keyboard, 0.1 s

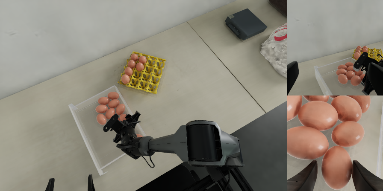R -98 722 174, -22 77 60, 64 -35 69, 48. L -216 508 -57, -8 1 100, 99 11 8, 99. Camera 755, -1 92 39, 100 1 0

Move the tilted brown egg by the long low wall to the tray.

R> x1
